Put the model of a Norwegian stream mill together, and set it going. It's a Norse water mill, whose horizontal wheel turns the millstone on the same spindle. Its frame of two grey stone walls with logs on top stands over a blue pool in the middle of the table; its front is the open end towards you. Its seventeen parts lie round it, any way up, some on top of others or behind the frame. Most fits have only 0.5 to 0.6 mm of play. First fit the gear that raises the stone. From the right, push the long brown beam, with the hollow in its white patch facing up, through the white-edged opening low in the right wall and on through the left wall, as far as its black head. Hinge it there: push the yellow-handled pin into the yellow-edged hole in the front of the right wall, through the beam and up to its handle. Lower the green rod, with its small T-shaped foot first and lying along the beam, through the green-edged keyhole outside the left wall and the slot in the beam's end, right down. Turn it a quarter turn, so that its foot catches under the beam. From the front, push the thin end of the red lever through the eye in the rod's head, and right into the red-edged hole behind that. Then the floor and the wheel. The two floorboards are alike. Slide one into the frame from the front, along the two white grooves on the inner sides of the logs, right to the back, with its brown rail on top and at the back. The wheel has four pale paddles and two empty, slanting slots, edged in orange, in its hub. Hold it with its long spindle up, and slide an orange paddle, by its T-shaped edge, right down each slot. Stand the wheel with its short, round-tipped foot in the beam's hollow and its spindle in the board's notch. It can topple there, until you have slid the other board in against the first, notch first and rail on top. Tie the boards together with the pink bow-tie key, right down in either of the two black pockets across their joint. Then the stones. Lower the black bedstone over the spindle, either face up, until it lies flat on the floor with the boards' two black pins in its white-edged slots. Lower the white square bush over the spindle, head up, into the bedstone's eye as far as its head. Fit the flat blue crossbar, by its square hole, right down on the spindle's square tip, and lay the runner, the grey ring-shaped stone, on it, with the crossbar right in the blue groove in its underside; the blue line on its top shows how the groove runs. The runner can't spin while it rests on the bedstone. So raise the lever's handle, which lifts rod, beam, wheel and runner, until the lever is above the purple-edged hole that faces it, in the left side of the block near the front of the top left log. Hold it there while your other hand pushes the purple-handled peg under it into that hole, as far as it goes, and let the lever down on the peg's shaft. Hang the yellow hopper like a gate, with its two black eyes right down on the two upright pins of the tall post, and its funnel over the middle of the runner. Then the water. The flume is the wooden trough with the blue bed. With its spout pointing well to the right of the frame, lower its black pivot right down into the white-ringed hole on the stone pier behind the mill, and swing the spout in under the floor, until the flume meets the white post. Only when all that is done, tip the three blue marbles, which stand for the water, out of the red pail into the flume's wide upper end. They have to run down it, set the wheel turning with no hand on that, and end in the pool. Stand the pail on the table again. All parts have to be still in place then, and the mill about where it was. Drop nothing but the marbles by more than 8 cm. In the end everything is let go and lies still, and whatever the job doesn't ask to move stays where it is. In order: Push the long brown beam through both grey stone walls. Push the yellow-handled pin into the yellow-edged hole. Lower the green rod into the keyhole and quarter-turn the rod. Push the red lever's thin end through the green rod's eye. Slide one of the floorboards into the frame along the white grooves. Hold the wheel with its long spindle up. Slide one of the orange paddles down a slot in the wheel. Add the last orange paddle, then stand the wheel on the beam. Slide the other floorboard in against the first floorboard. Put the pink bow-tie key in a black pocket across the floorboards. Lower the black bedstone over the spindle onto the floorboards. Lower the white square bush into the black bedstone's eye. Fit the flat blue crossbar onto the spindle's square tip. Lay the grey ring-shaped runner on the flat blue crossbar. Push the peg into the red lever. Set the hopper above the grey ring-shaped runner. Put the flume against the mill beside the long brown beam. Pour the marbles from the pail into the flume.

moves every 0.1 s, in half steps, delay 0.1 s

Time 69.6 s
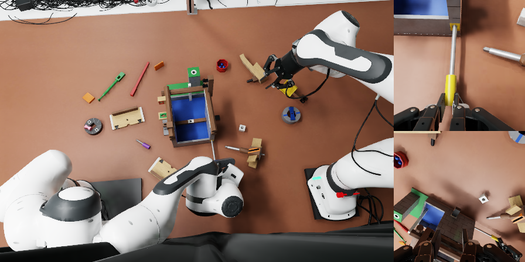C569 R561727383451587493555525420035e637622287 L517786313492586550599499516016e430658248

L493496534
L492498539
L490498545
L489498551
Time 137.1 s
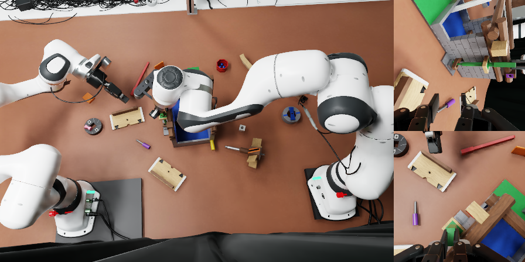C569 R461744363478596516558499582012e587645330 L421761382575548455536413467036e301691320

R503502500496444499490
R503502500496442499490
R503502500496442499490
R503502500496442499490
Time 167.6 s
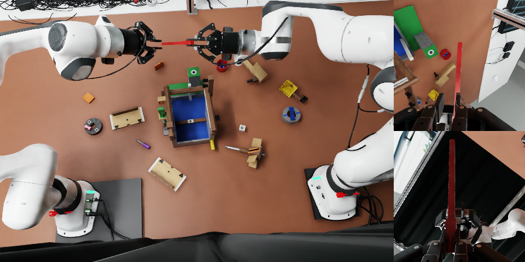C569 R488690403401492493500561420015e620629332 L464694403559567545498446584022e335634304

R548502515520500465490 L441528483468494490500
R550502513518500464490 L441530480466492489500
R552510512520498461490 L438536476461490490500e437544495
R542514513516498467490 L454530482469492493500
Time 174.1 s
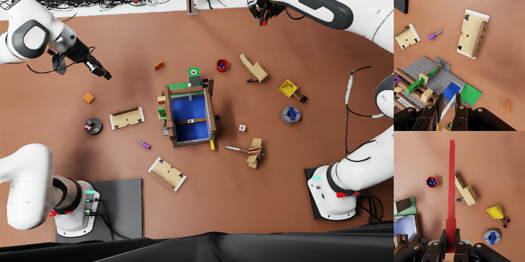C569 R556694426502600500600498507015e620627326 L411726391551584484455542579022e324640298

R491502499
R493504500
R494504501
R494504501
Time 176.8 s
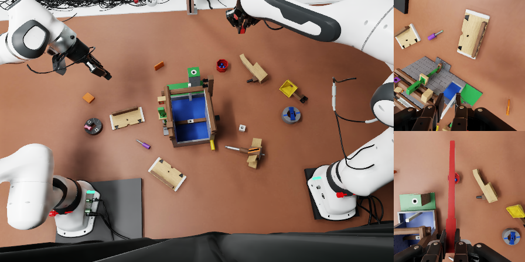C569 R535694416497600504599503510015e616627324 L411727391551584484455542579022e324640298

R460502452511504495490
R454502441512504496490
R467500450511504495490
R468500445511504498490
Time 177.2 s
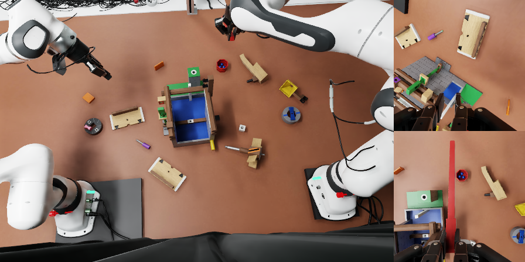C569 R526695409497600507599502510015e615627322 L411727391551584484455542579022e324640298

R467500443511504498490
R462504436514504498490
R473502449512504496490
R470504445512504496490
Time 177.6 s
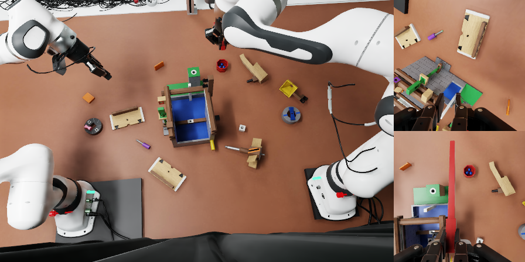C569 R518696400496599511599503511015e615626319 L411727391551584484455542579022e324640298

R470504442511504498490
R465506436513504499490
R475504448511504498490
R475506446511504498490
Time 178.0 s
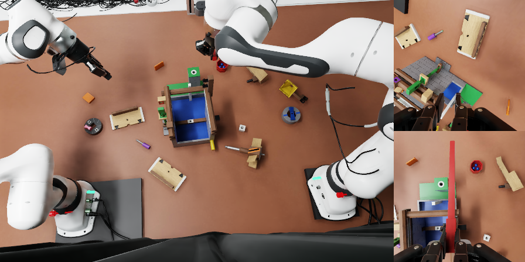C569 R510698391496599514599502511015e614626317 L411727391551584484455542579022e324640298

R472506443513504499490
R465508436514504498490
R474506450513504499490
R472508446513502499490
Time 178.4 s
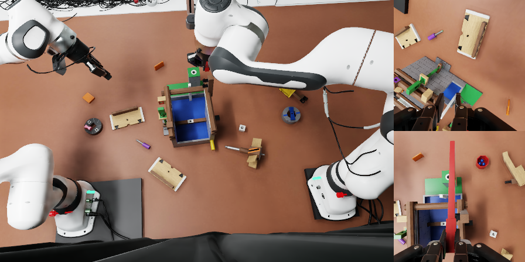C569 R504700382496598517599502512015e613626315 L411727391551584484455542579022e324640298

R469510446513504499490
R465512439513504499490
R473510452511504498490
R469514451513504499490
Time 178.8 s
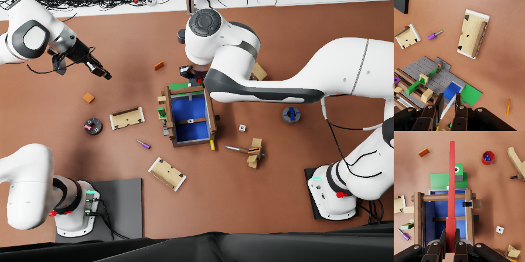C569 R498702372496598521599502512015e612626313 L411727391551584484455542579022e324640298

R464518450512504501490
R455522442512502501490
R466518454510502500490
R465520453512504501490
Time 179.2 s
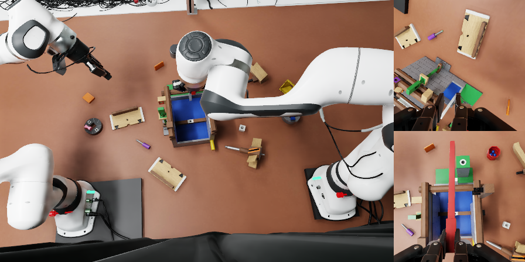C569 R493705362495597524599502513015e610626311 L411727391551584484455542579022e324640298

R461520451512504501490
R455524442512504501490
R465520453510504500490
R463520452512504501490
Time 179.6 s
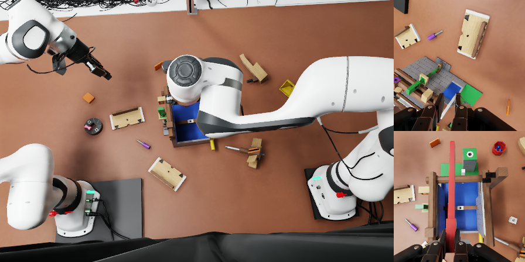C569 R487708352495596528599501513015e607627311 L411727391551584484455542579022e324640298

R459522451512504501490
R452524444513502502490
R458518456510502502490
R456520454510504502490
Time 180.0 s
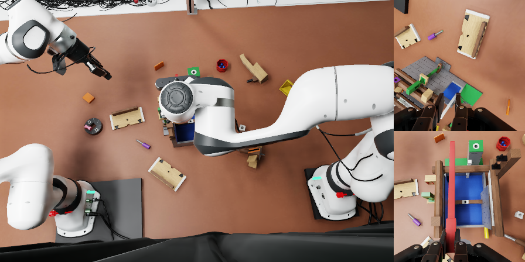C569 R483713343495595532599501514015e604629310 L411727391551584484455542579022e324640298

R455522453510504502490
R450528445510504502490
R457522457509504501490
R458526456509504501490
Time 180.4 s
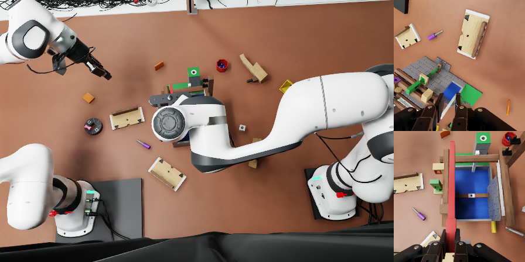C569 R478718334494594535599501514015e599631309 L411727391551584484455542579022e324640298

R456530454510504502490
R455534446512504501490
R464526457510504502490
R464532457512504501490
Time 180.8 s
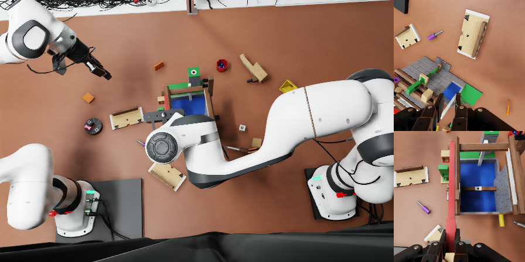C569 R473724324493592538599501515015e594633308 L411727391551584484455542579022e324640298

R466536459512506501490
R463544452512506501490
R469534464510506500490
R474540467510506500490
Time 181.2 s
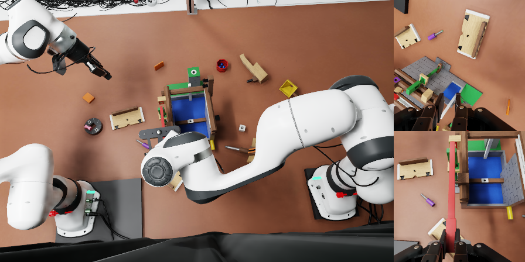C569 R469731316492591541599501516015e588637307 L411727391551584484455542579022e324640298

R478546469512506501490
R479552471514506500490
R485560480513506502490
R490558493513506502490
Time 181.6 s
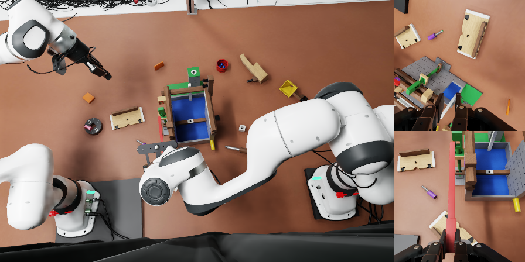C569 R467740309492590543599501516015e583641305 L411727391551584484455542579022e324640298

R491548506510506502490
R494532523509504504490
R494520530508504503490
R496510534507504505490
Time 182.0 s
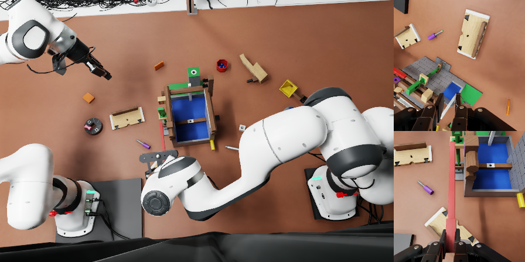C569 R467749307493588546599499516015e579644304 L411727391551584484455542579022e324640298

R499504529507504505490
R500502527507502505490
R502502526505502503490
R502500528504502505490
